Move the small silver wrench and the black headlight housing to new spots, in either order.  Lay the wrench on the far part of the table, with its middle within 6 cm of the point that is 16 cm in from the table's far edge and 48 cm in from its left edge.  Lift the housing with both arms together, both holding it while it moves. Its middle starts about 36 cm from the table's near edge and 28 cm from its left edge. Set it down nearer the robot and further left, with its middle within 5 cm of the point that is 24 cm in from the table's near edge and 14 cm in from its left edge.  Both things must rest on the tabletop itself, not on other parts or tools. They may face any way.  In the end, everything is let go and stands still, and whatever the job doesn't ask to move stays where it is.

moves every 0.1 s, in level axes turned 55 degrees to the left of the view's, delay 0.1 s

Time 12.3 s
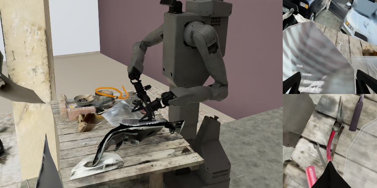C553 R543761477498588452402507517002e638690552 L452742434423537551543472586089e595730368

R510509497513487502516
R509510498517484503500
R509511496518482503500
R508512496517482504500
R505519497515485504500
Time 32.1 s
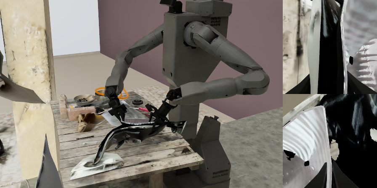C553 R435747443458555428440543567009e553694528 L442746401460582541560489579048e521683287

R502467477502499500492 L506475480508501498490
R507479466505499498492e493504490 L512491470511501496490
R509488454508498497492e487507481 L514504458514501494490e566503488
R508489446509498498492 L514508450517501494490e573507492
R508490442511498497492 L514513445520501493490e575511498
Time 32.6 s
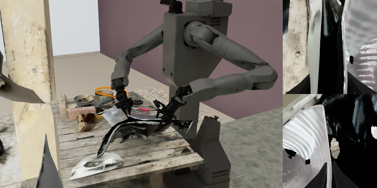C553 R436738430458563434442537573009e549693525 L442740388461579548562484577048e534680283

R506488442512498497492 L513513444523500493490e572515504
R505489441512499497492 L511515443523500494490e562517509
R505490439512499497492e464487460 L511516445524500494490e550516511
R505493438511498497492e464482458 L511518448523500494490e537515511
R502493443511498497492 L509517455523500494490
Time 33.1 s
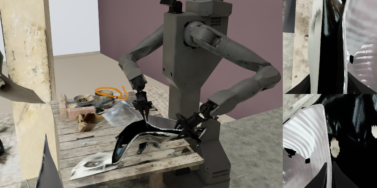C553 R440738403463580453444521580008e536694506 L446751362467567566561461569048e559686284

R497499453510499499492 L504518466519500496490
R496509460508500500492e478487461 L502523471515500497490e505524516
R496516476505500499493e483485477 L503525485512500497490e505535524
R494514489503500500493 L500522498512499498490
R492509498 L499512507511499498490
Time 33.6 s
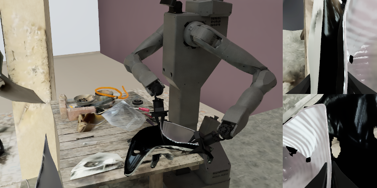C553 R442746384467588467443510582008e526689488 L448766346470555578559446560048e564694290

R494508499 L498508505506501499490e500521517
R497506499e497495500 L501505503503501500490e505521518
R498505498e496494501 L501504503503501501490
R499500497 L502500502
R500499498 L502499501e502504504
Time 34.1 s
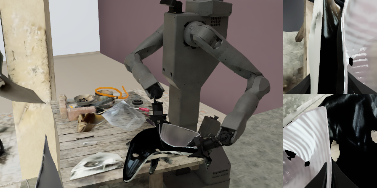C553 R440750384465588467444509583009e525688487 L447770347470550581556441557048e564703297

R500498498 L502498501e503503503
R501498497 L503499502
R501498497 L503498502
R501498497 L502498502
R501498497 L502498501
R501499498 L502498501
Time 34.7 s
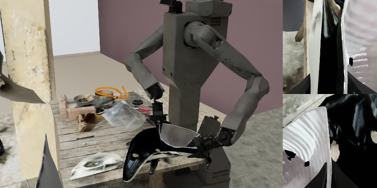C553 R440750384465588467444509583009e524688487 L447770347470550581557440557048e564704298

R501499498 L502498501
L502498502
R500500499500499500532 L502498502501501501533
R500500500500499500532 L502498501501501501533
R501499499500500499526 L502497502502500499529
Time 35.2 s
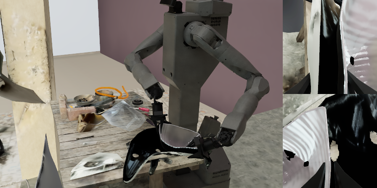C553 R439750384465588468444508582024e524688487 L447771346470551581559444558061e564704298

R503501498499500499506 L500494505504499498508
R503501498 L499496504
L499497503
L499498501
R502498502 L501497498
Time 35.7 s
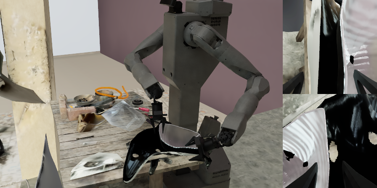C553 R439749385464588468444508582039e524687487 L448771347470550581558442557079e565703298

R503494502 L502496495
R506485506 L504491487
R509477508 L508488479e513503505
R512466511 L511481472e518502506
R512460514e496479526 L512477471
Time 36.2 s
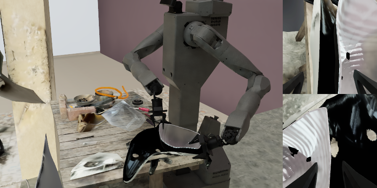C553 R442743387465588467444509583039e525686491 L449766340471550581558442557079e567702297

R510459513e493472525 L512474477
R505459512 L511475478e514498502
R502471508 L506480484e511508510
R505484504e492474511 L502487493
R504496502e492478507 L504498502
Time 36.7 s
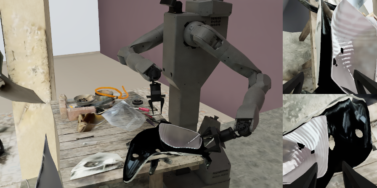C553 R445725391464587467445509583039e523678500 L453753329470550581558442557079e574702299

R500496502 Le501504504
R496492500 Le500504504
R499499500
hold
hold
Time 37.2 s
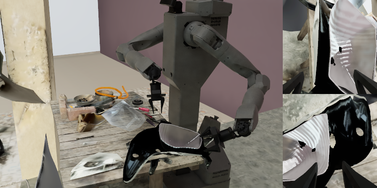C553 R446724392465588467444509583039e521673502 L454754330471550581558441557079e575703300

hold
hold
hold
hold
hold
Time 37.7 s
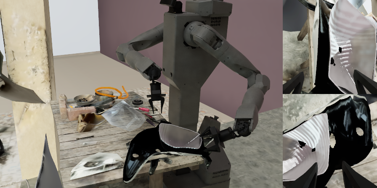C553 R446725392465588467444509583039e521673502 L454754330470550582558441557079e575703300

hold
hold
hold
hold
hold
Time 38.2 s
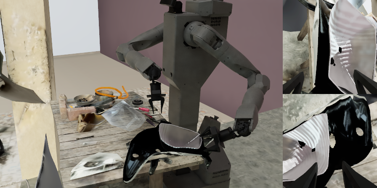C553 R446724392465588467444509583039e521673502 L454754330470550582558441557079e575703300

hold
hold
hold
hold
hold
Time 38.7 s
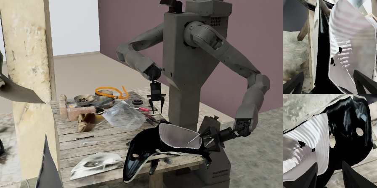C553 R446724392465588467444509583039e521673502 L454754330470550582558441557079e575703300

done
